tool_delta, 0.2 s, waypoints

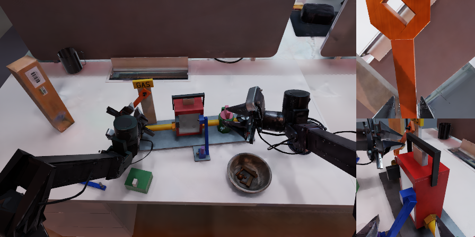R 131 536 442, -92 17 34, 34 0 94, 49. L -171 560 511, -8 19 98, -72 -69 7, 14. Camera 707, -3 77 63, 100 4 0

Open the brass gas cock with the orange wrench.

R500500500500500500501 L500501501500500500486
